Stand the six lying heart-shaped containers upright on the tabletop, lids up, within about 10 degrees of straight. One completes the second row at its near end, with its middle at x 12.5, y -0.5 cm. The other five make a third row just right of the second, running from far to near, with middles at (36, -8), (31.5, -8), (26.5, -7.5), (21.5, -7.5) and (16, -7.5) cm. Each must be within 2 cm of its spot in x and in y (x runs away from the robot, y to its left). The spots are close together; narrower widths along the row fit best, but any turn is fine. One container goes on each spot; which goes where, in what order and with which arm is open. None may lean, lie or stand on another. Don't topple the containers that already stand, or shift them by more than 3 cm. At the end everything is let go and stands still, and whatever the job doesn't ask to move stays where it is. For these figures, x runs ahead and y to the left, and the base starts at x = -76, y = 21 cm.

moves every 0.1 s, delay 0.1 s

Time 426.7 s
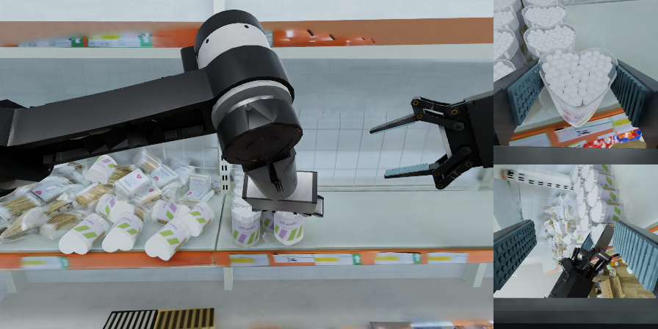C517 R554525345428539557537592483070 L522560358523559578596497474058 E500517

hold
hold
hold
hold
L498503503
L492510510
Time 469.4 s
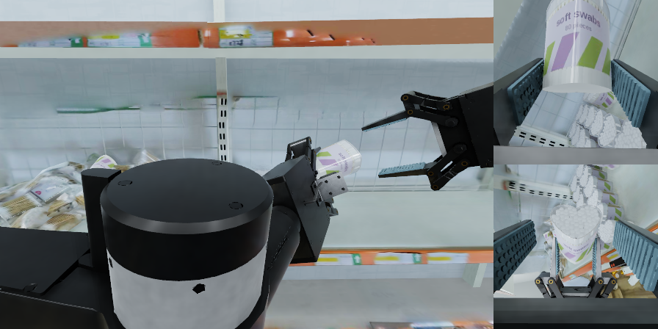C517 R549524341438541567537591479070 L532532348546502589537591479058 E500517

R491506511
R474518530
R470523531
R483514515
R495504503
hold
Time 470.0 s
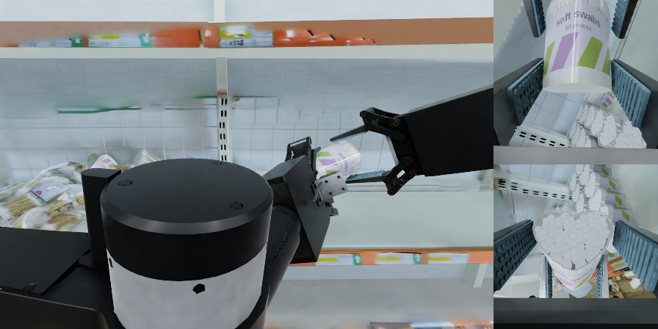C517 R540530351438541567537591479070 L532532348546502589537591479058 E500517

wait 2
R500500500500500500495
R500500500500500500495
R500500500500500500495
R500500500500500500491
R500500500500500500491
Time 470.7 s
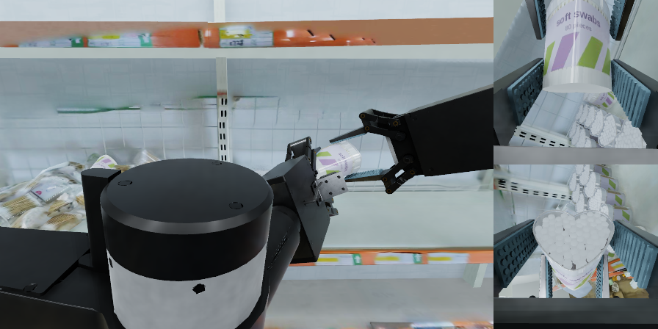C517 R540530351438541567537591479064 L532532348546502589537591479058 E500517

R500500500500500500491
R500500500500500500491
R500500500500500500495
R500500500500500500495 L500500500500500500525
R500500500500500500495 L500500499500500500525
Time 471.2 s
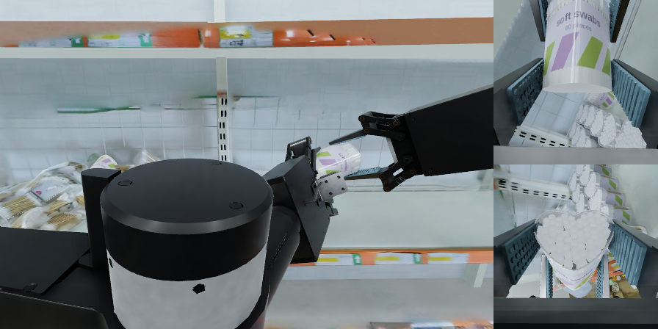C517 R540530351438541567537591479058 L532532348546502589537591479060 E500517

R500500500500500500506 L498501499500500500520
L498501500500500500506
hold
hold
hold
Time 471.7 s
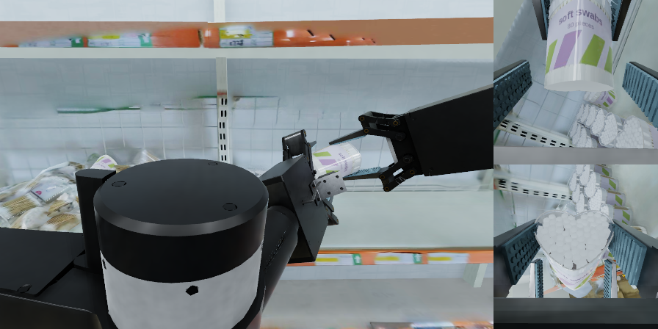C517 R540530351438541567537591479058 L532532348546502589537591479081 E500517

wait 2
L490504502
L472512506
L468514506
L483507504
L496501501
hold
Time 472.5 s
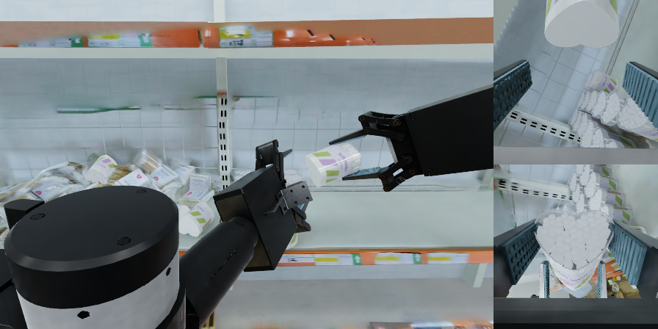C517 R540530351438541567537591479058 L522536350546502589537591479081 E500517

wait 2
L496501503498499499500
L485503512494495496500
L470505522489490491500
L457509528483486487500
L447515529479483484500
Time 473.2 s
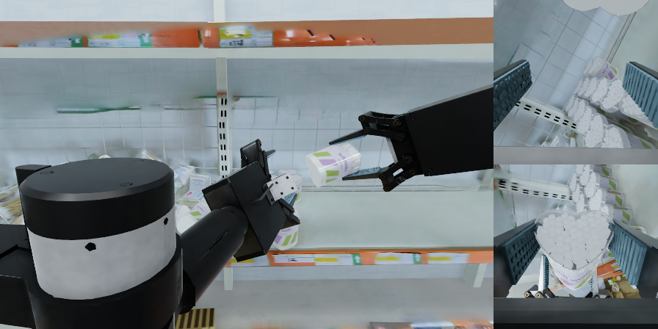C517 R540530351438541567537591479058 L514538356537509592547584473081 E500517

L441520526476481482500
L439524519473480480500
L441527509472480479500
L446528499472481479500
L454526491473482480500
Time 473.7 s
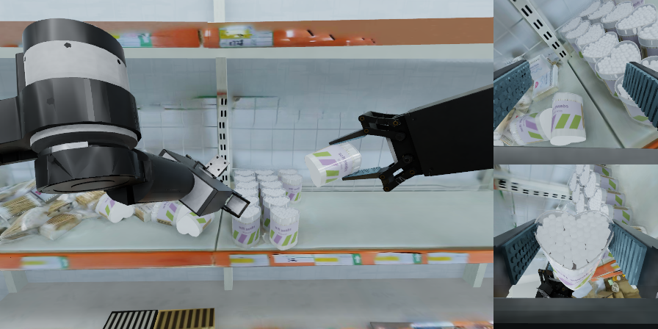C517 R540530351438541567537591479058 L483551366514545588582544465081 E500517

L463522485475483481500
L472517482478486483500
L479512482481489487500
L486507484486492490500
L493504490492496494500
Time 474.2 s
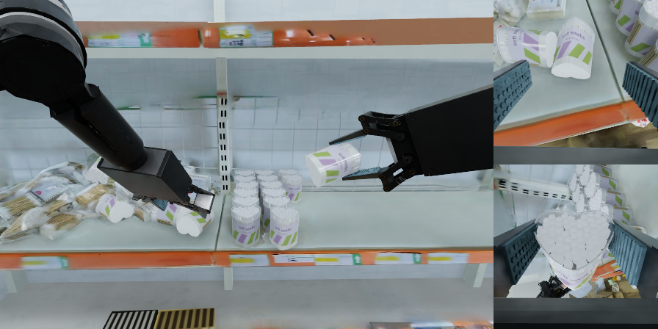C517 R540530351438541567537591479058 L467560358511574567598505479081 E500517

L497501497497499498500
hold
hold
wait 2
R501503504500500498500
R501511514503500491500
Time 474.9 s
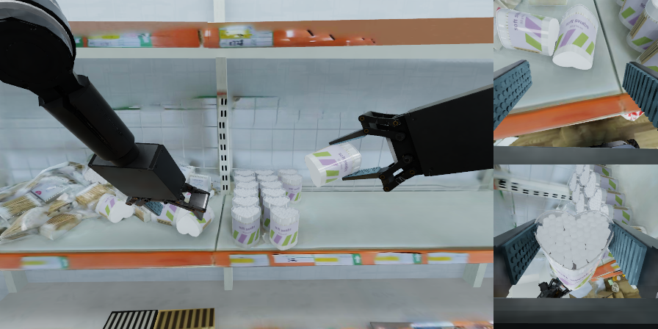C517 R540530351438541567537591479058 L466561356512576563598500481081 E500517

R502521528506499483500
R502530538507499475500
R501536546508498470500
R499538549510496466500
R497537549510495464500
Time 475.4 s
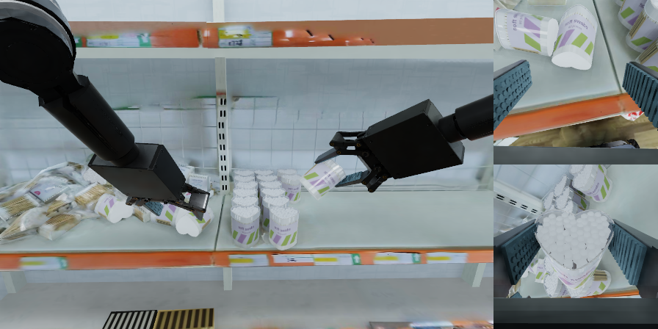C517 R542543370456554572571570491058 L466561356512576563598500481081 E500517

R493535546510495464500
R490531542509494465500
R488525535508494468500
R486519527507495474500
R488514519505496481500
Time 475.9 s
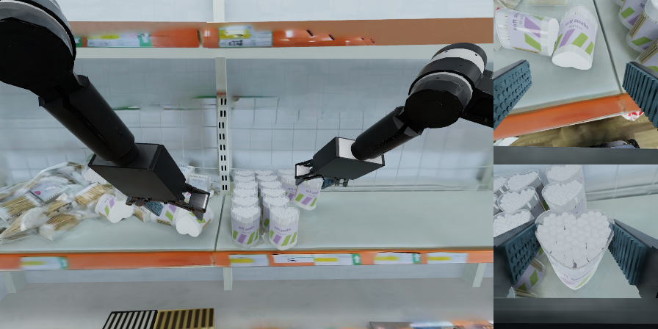C517 R539558392485560579599515508058 L466561356512576563598500481081 E500517

R492509511502497489500
R497503504501499496500
R499501501
hold
hold
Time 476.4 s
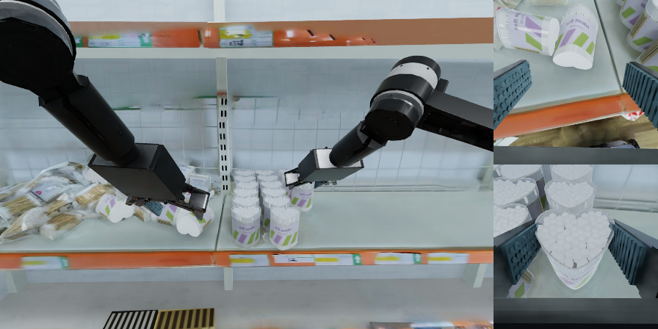C517 R536561396491558581599500511058 L466561356512576563598500481081 E500517

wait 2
R498503504
R493509512
R491512514
R494507507
R498502502
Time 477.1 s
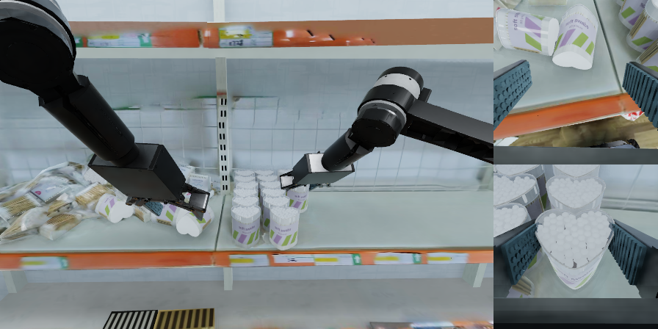C517 R534564400491559581599500511058 L466561356512576563598500481081 E500517

hold
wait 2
R501500500500500500515
R502500500500500500515
R502500500500500500513
R502500500500500500505
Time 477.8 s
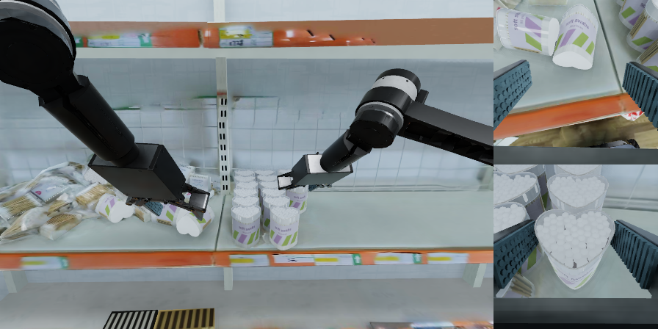C517 R534565400491559581599500511068 L466561356512576563598500481081 E500517

R501495498
R501490496
R501489495
R501489495
R501488496
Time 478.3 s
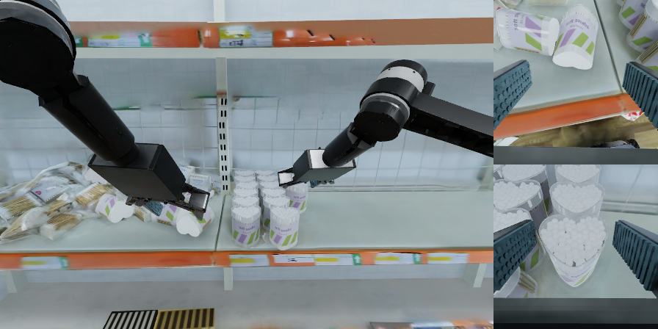C517 R534561398491558581599500511070 L466561356512576563598500481081 E500517

R501488496
R501489495
R501489495
R500493497
R500497499
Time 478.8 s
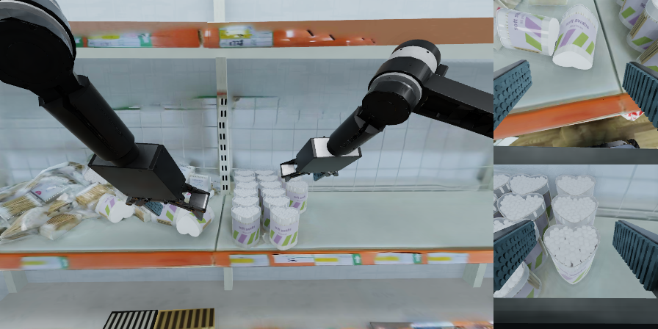C517 R535556396491558581599500511070 L466561356512576563598500481081 E500517

hold
hold
R502499498499500501500
R507495494498502506500
R513489487497504513500
R519483480496505519500
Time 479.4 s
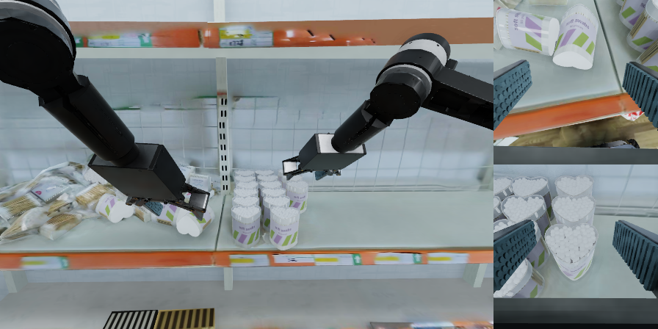C517 R536554394489560580599507509070 L466561356512576563598500481081 E500517

R522477473494506524500
R522474465493507528500
R520471459493507530500
R517468454492506531500
R514467450492505532500
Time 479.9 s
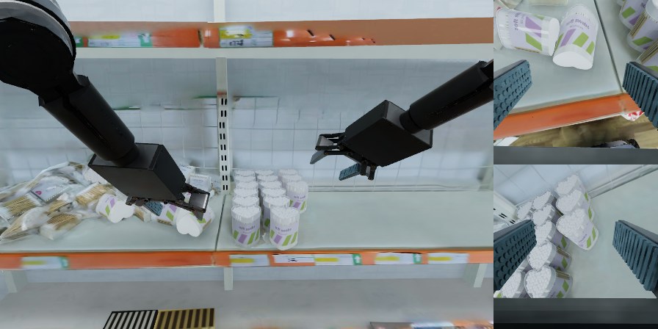C517 R546542376469559575585553494070 L466561356512576563598500481081 E500517

R510468448492504532500
R506469449492503529500
R504472453493501526500
R502476460495500522500
R501482470496500516500
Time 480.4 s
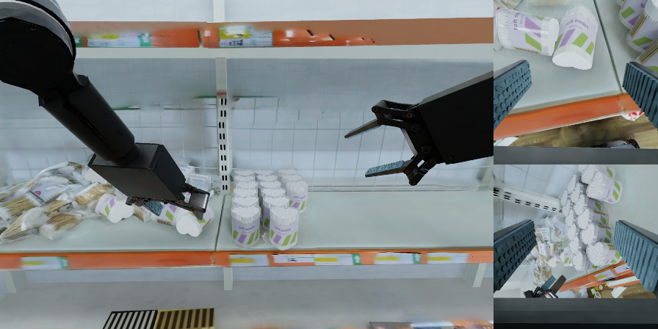C517 R549527350444546569546587480070 L466561356512576563598500481081 E500517

R500489482498500509500
R500496493499500503500
R501499498
hold
hold
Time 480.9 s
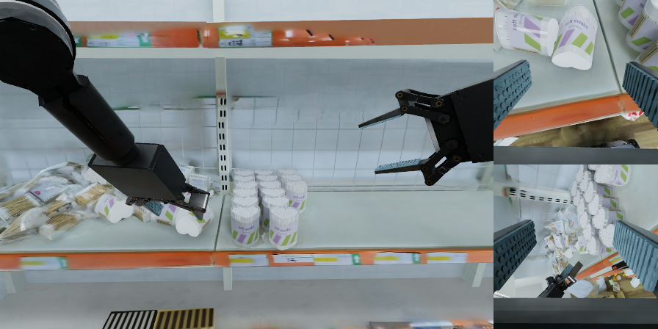C517 R549523344439541568536591477070 L466561356512576563598500481081 E500517

hold
L501505503
L501509507
L501510509
L501510509
L501511508
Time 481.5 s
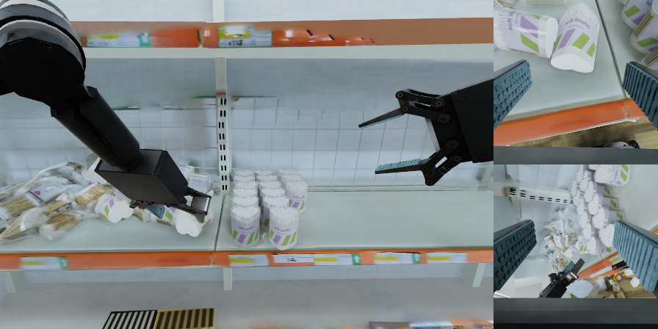C517 R549523344439541568536591477070 L466564359512577563598500481081 E500517

L502511508
L501506505
L501505505
L501507506
L501507505
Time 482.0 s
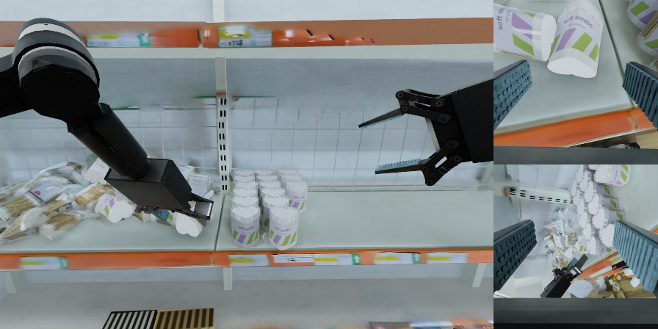C517 R549523344439541568536591477070 L466568363512577563598500481081 E500517

L501506505
L501506505
L501506504
L500505504
L500504504
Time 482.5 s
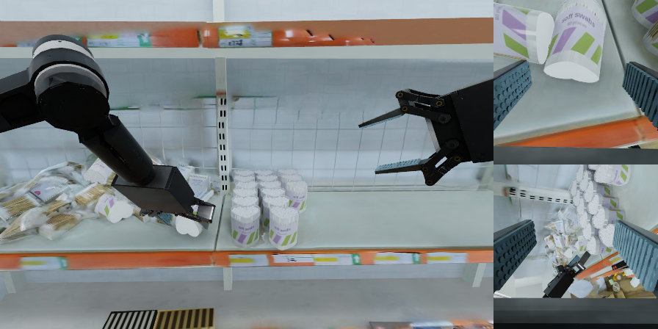C517 R549523344439541568536591477070 L467571365512577563598500481081 E500517

L500504503
L501504503
L501503503
L500503503
L500503502
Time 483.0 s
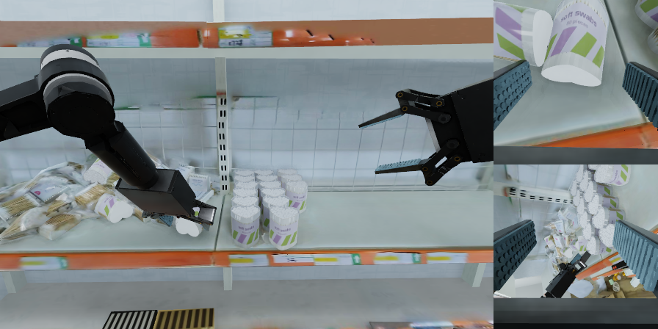C517 R549523344439541568536591477070 L467573367512577563598500481081 E500517

L501502501
L501502502
L500502502
L500502502
L500502501
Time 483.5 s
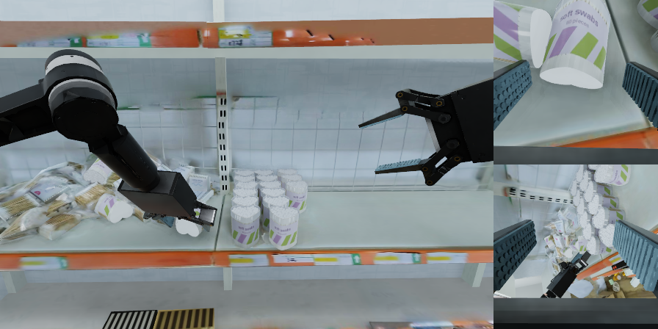C517 R549523344439541568536591477070 L467575368512577563598500481081 E500517

L500502501
L500502502
L500502502
L501502502
L501501502
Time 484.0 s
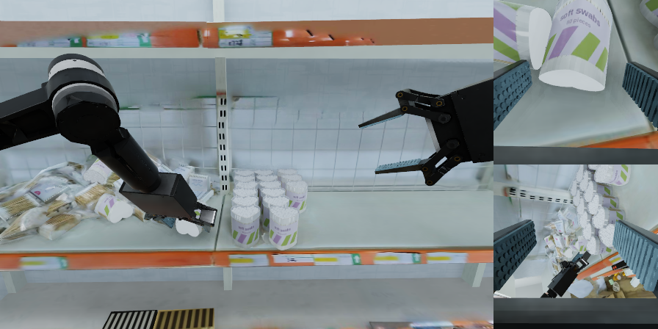C517 R549523344439541568536591477070 L467576368512577563598500481081 E500517

L500502501
L500502501
hold
hold
hold
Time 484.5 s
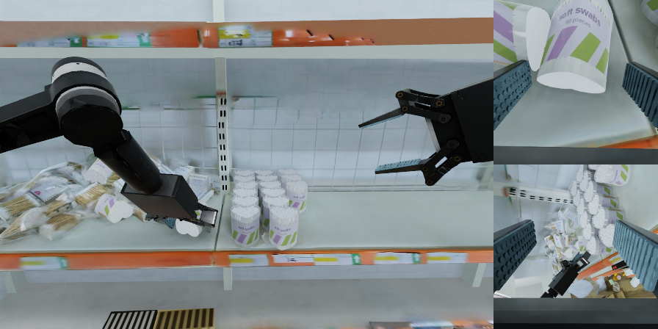C517 R549523344439541568536591477070 L467576369512577563598500481081 E500517

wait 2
L500500501500501500495
L500500501500501500495
L500500500500500500495
L500500500500500500491
L500500500500500500491
L500500500500500500491
